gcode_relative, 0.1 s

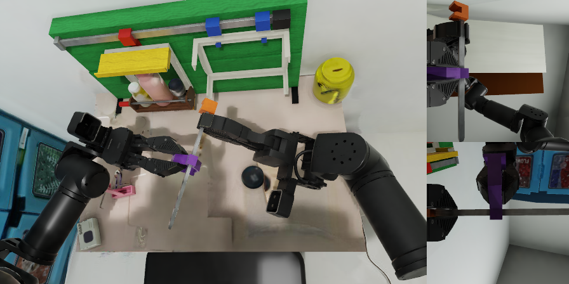R 358 -79 332, 22 83 50, -13 -49 86, 10. L 293 -23 317, -24 -93 26, -97 25 0, 18. Camera 150 -205 829, 32 21 -93, 3 -98 -21

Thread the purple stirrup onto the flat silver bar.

T1 G91 G1 X0.0 Y0.0 Z0.0 A0.0 B0.0 C0.0 S0.0
T2 G91 G1 X4.8 Y-1.5 Z0.3 A0.0 B0.0 C0.0 S0.0
